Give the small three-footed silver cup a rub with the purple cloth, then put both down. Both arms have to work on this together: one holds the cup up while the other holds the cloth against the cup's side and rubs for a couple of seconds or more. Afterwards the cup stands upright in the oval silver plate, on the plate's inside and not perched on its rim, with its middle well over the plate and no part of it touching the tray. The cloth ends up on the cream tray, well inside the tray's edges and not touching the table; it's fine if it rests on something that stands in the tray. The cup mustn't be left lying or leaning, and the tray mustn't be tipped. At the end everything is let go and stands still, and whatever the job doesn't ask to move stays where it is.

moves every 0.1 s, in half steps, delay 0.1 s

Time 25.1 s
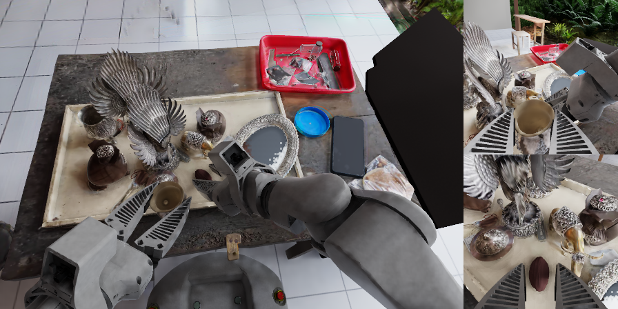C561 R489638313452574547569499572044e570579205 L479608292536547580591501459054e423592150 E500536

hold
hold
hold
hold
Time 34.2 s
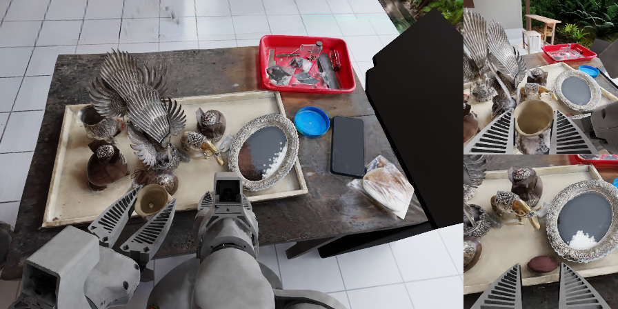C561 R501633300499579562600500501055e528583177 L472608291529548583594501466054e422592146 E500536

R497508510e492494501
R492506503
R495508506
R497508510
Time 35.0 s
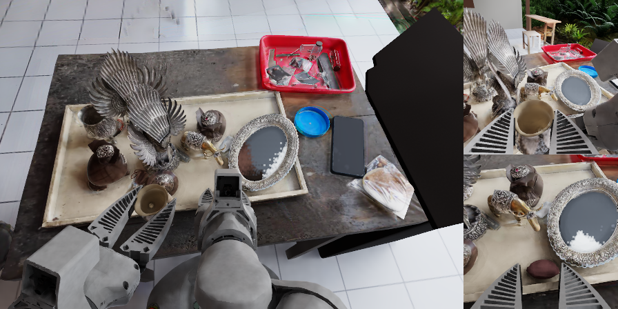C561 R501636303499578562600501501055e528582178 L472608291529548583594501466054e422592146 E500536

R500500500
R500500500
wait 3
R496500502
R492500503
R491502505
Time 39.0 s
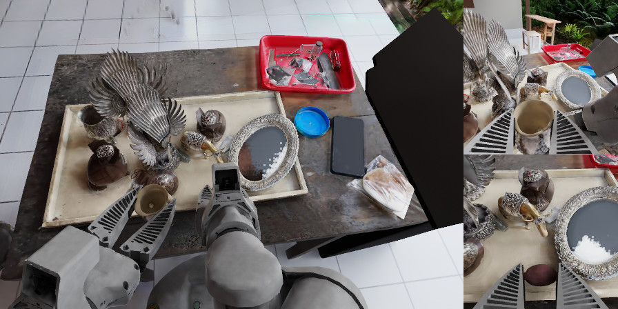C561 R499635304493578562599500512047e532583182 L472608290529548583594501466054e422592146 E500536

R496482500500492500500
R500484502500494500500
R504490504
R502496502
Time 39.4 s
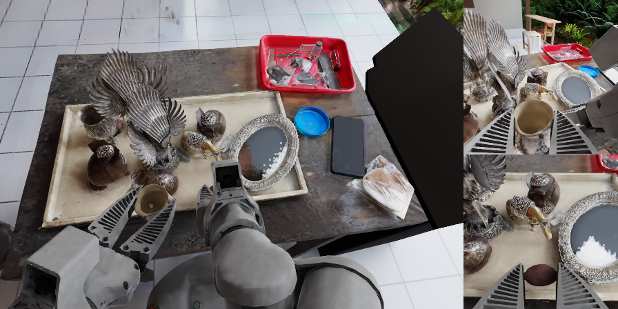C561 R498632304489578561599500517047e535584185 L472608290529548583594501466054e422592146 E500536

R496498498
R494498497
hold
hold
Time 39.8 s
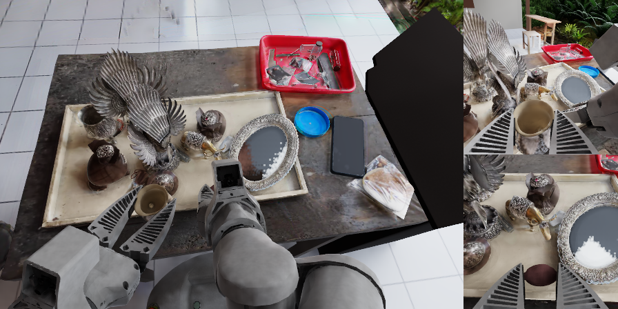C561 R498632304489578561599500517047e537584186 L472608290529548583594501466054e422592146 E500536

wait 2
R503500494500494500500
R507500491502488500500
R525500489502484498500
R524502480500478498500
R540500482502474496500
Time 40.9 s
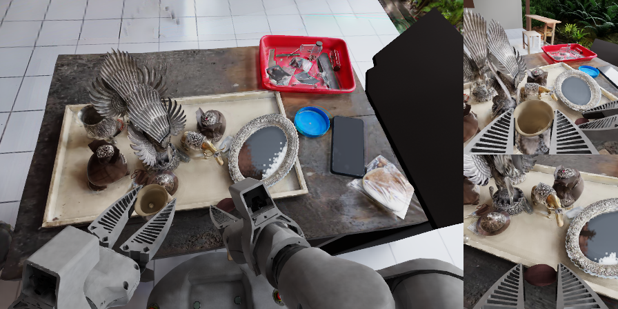C561 R502632293467578554586501551047e571588191 L472608290529548583594501466054e422592146 E500536

R545498491502468496500e652436530
R550492501504468496500
R550488507506466497500
R542488506504466496500
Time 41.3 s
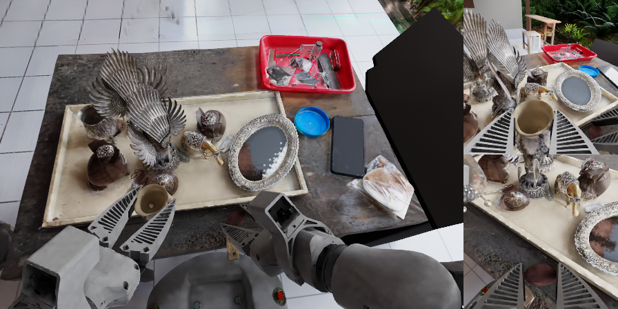C561 R507634287455578542569501572047e597577196 L472608291529548583594501466054e422592146 E500536

R539486510502466496500
R537486512502466498500e552434518
R537484516504466498500
R536484518504466498500
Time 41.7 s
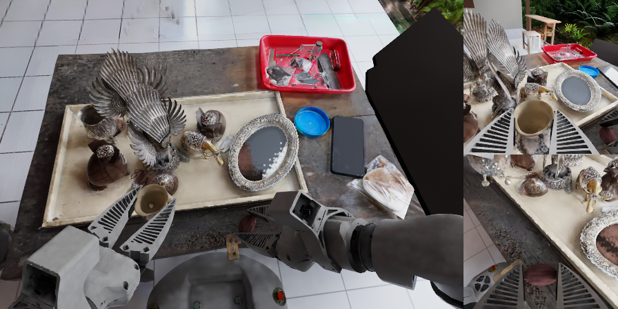C561 R514634284447580528547501588047e610565199 L472608291529548583594501466054e422592146 E500536

R531486515504466498500
R529488513504464498500
R527490509502464498500
R525492509502464498500
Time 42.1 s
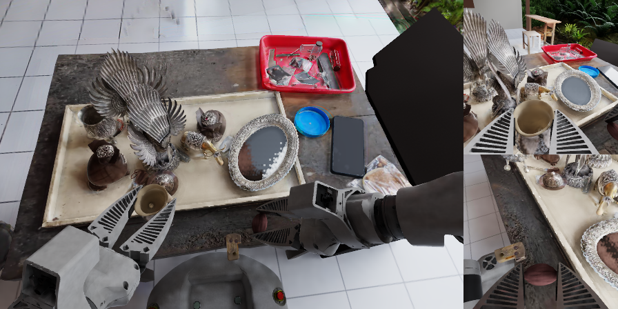C561 R520634284442581513523500597047e612558202 L472608291529548583594501466054e422592146 E500536

R519494506502462498500
R517498506502462498500
R516500506502462500500
R512504503502466500500
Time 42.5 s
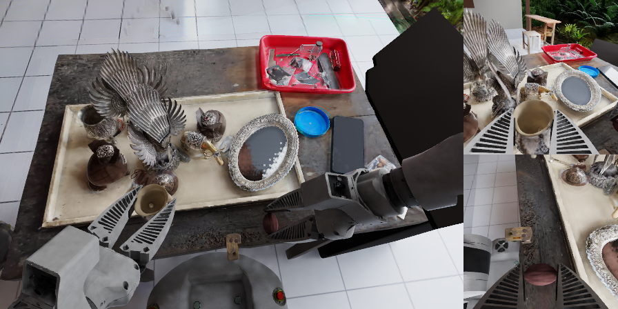C561 R526635284442582498496500600047e607557208 L472608291529548583594501466054e422592146 E500536

R510508503502468500500
R506512501502470500500
R502512502502474500500e450486537
R500512500502478498500e454484533
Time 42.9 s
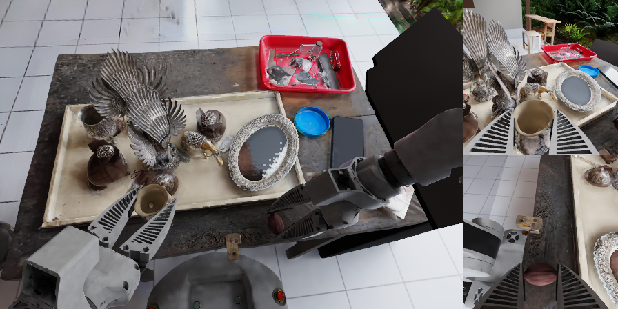C561 R529638283444582485475501597047e598557215 L472608291529548583594501466054e422592146 E500536

R497496512504482500500
R496502504502486500500
R494504501500490502500
R494498501500494502500
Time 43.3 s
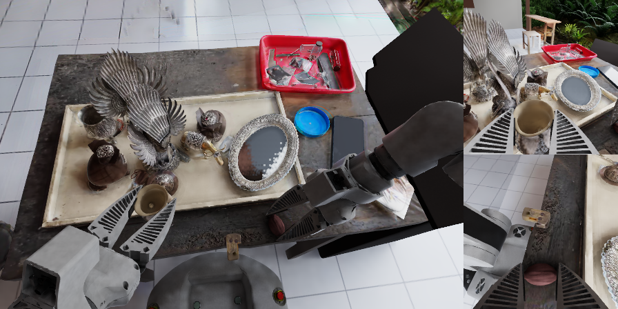C561 R530640284446582480465500594047e590555219 L472608291529548583594501466054e422592146 E500536

R495494506
R498496502
R498500498
hold
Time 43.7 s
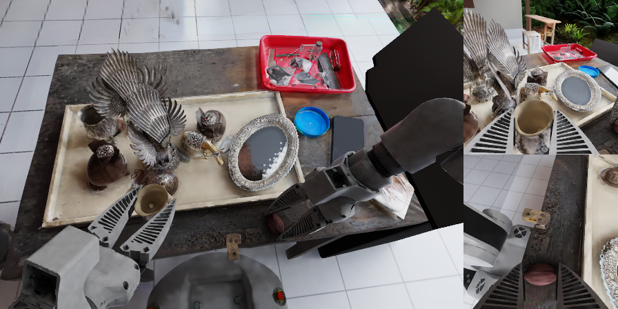C561 R530640284446582479464500593047e588553221 L472608291529547583594501466054e422592146 E500536

hold
hold
hold
R500500500500500500509
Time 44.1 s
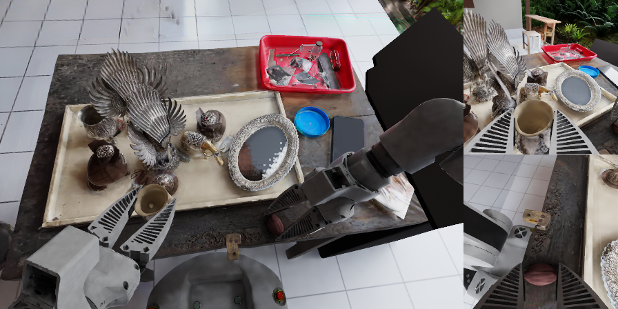C561 R529640284446582479463500593047e588553221 L472608291529547583594501466054e422592146 E500536

R502500500500500500509
R502500500500500500506
hold
hold
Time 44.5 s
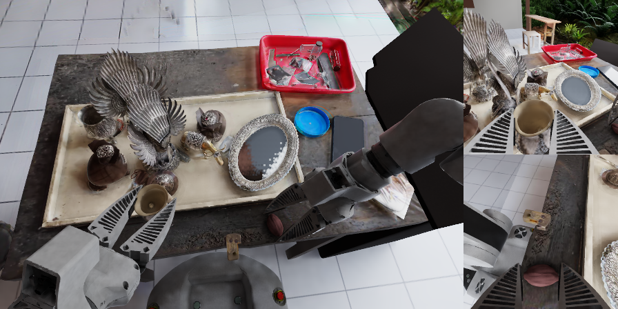C561 R529640284446582479463500593054e589553221 L472608291529547583594501466054e422592146 E500536

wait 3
R504480502500504500500
R508462503500508502500
R510458503501520508500
R508464503503528512500
R512476497502534516500e603474442
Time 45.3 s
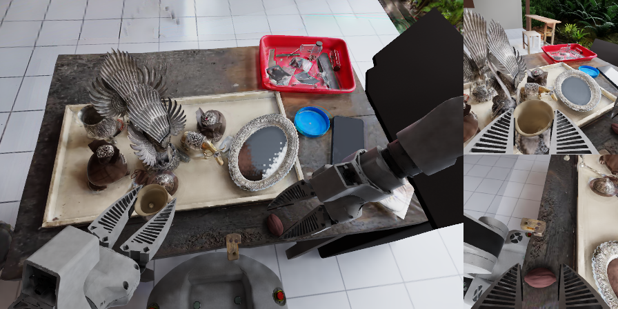C561 R529633284441580485472497596054e600550217 L472608291529548583594501466054e422592146 E500536

R511486493504538519500e596480431
R514486497506538519500
R511492491502536518500
R511502487502536518500
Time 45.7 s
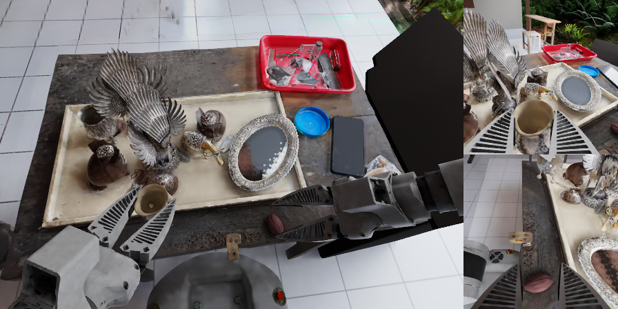C561 R530629284429570505498492600054e618547203 L472608291529548583594501466054e422592146 E500536

R507502489504538519500
R507504487504538519500
R508504485502536520500
R506506481502534520500
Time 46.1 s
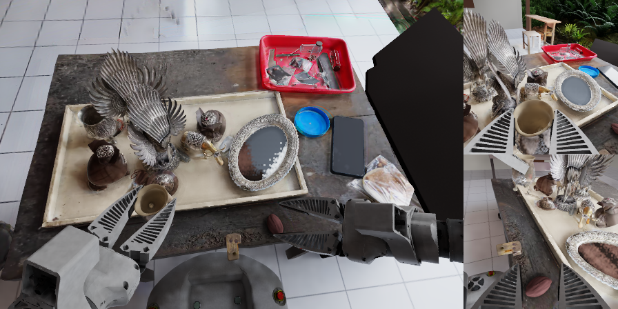C561 R530628284424560525524490597054e627546190 L472608291529548583594501466054e422592146 E500536

R504508482504534519500
R502508482506536519500
R500506482506536521500
R500508480506534521500
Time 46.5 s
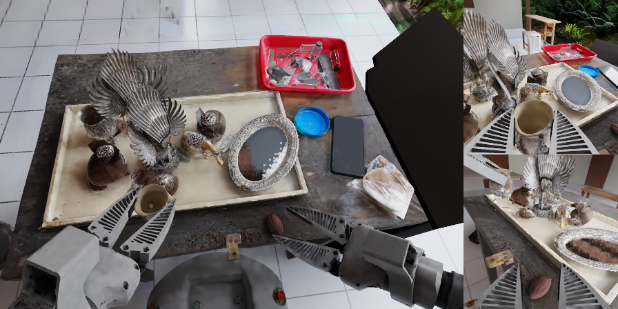C561 R531628283427546550552491585054e632546177 L472608291529548583594501466054e422592146 E500536

R500508482508534519500
R498510482508536517500
R492510479508534517500
R488512477510532517500
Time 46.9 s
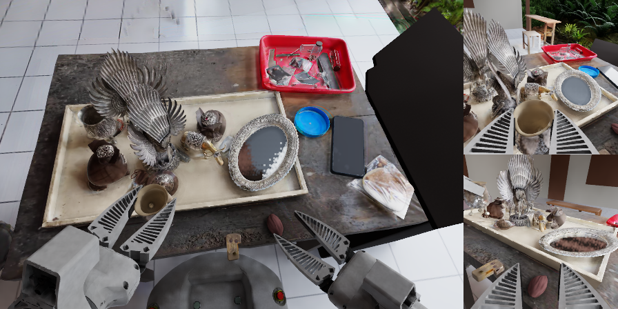C561 R533629282439533572575494566054e632550172 L472608291529548583594501466054e422592146 E500536

R488514477512534517500
R490518479510532515500
R488518477509528513500
R490514483509522511500
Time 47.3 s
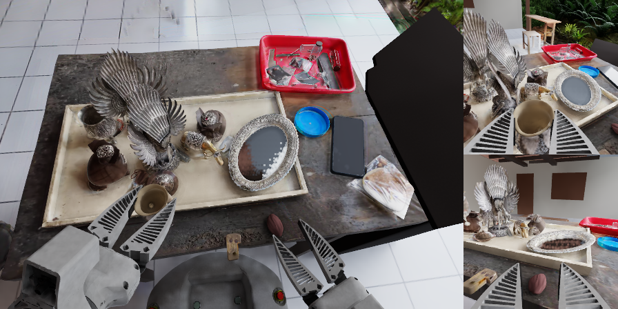C561 R534630280456520588589497545054e627561171 L472608291529548583594501466054e422592146 E500536

R489512487509518509500
R493510489507514507500e470550479
R491506489504510504500e475542473
R496516483
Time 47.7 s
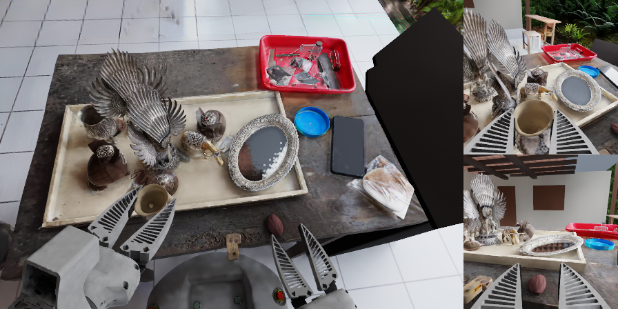C561 R533631279467511594594500533054e621571170 L472608291529548583594501466054e422592146 E500536

R495512489
R496500498
R496498500
R496498500
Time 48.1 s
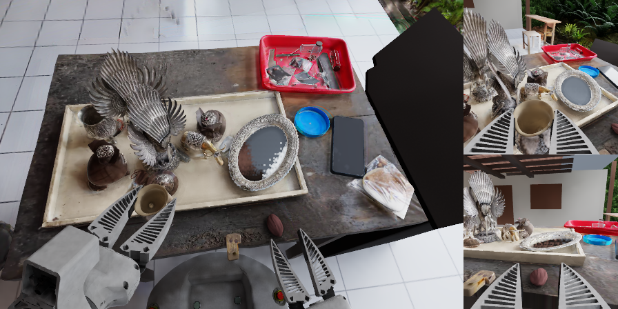C561 R533633277468512594595500532054e620573168 L472608291529548583594501466054e422592146 E500536

R496498500
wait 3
R495506514502504500500
R489512527502506500500
R485518531500506500500
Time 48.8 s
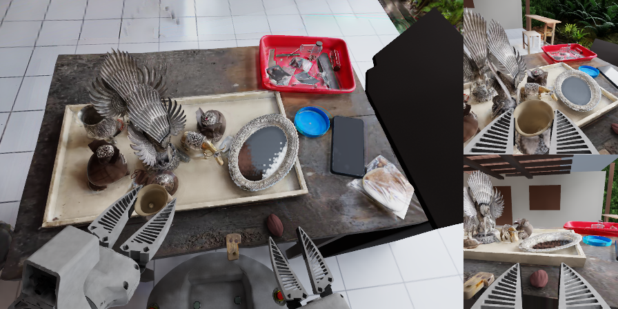C561 R532633279470511595595500531054e618575168 L472608291529548583594501466054e422592146 E500536

R488518535498506502500e468532495
R491518531e469532487
R491536509496504500500
R495532508
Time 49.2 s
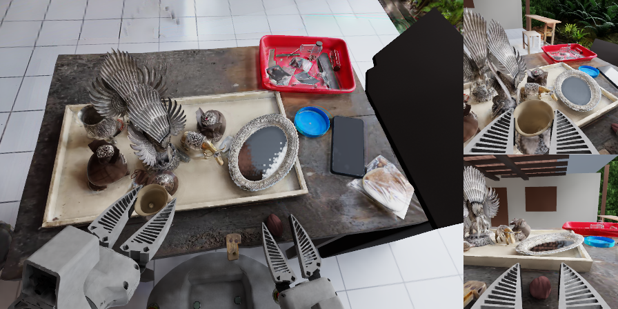C561 R530636286473511596596500527054e613581168 L472608291529548583594501466054e422592146 E500536

R497524510
R499518506
R502512504e488514483
R502506502e492512481
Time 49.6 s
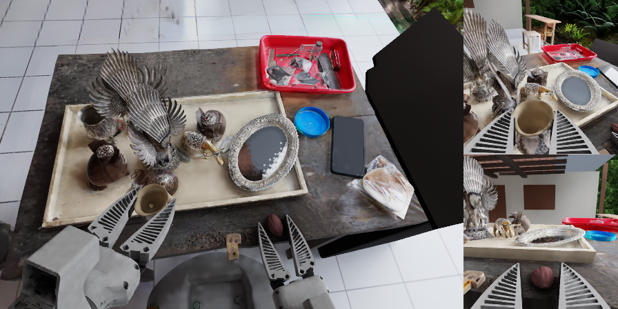C561 R529639288474511596597500526054e609584168 L472608291529548583594501466054e422592146 E500536

R499516490
R498508496
R498504498
R498504498
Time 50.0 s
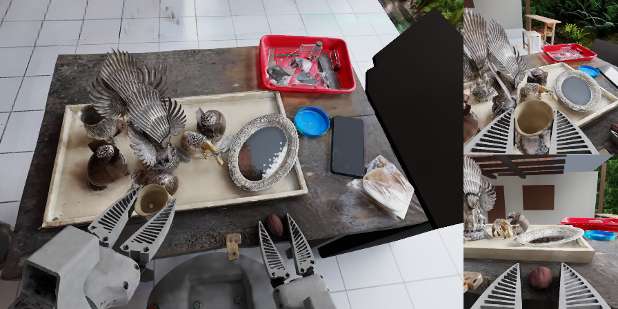C561 R529640288474511596597500526055e608585165 L472608291529548583594501466054e422592146 E500536

R500504498
R500504498
R498504498
R498504498500500500469
R500504498500500500469
R498504498498498500486
R498504498498500500495
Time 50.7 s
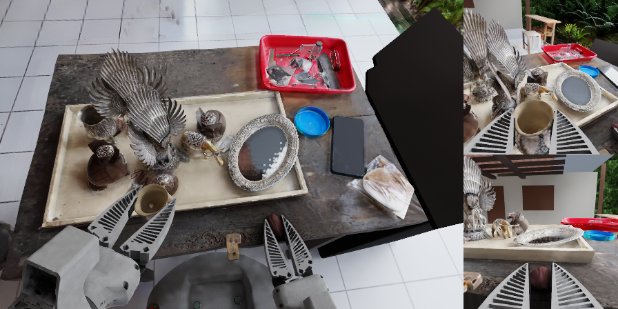C561 R529640288474511596597500526029e608585165 L472608291529548583594501466054e422592146 E500536

R500504498500500500495
R502504500500500500495
R502504500500500500505
R502504498
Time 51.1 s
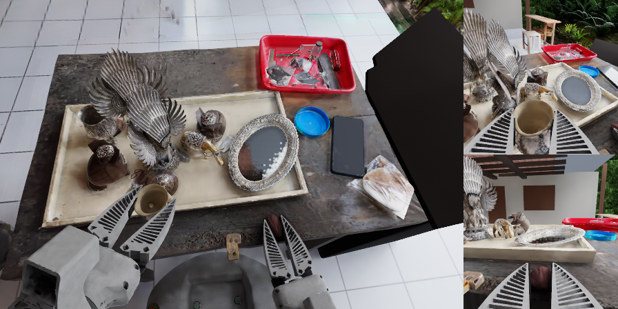C561 R529640288474511596596500526029e608585165 L472608291529548583594501466054e422592146 E500536

R502504498
R502504498
R502504498
R502504498
R502504498
R502504498
R502496498
R500488498
R502478500500498500500
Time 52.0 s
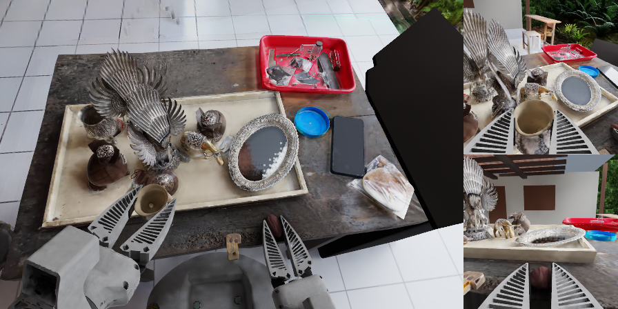C561 R528639287474511596596500527029e609584165 L472608291529548583594501466054e422592146 E500536

R502470502500496500500
R504470504
R502472504500498500500e515490488
R504484504e507496487
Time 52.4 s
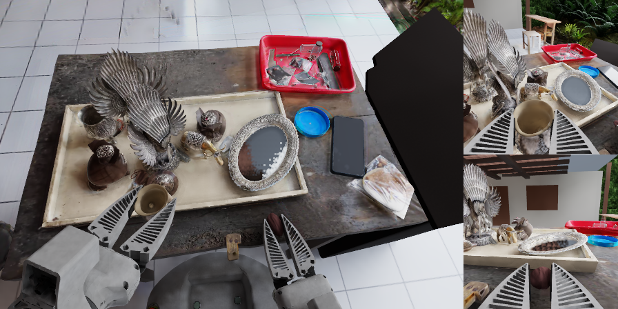C561 R528634287471511595596500529029e612582166 L472608291529548583594501466054e422592146 E500536

R503502494
hold
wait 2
R500488502500494500500 L508500505
R500476504500488500500 L513500509
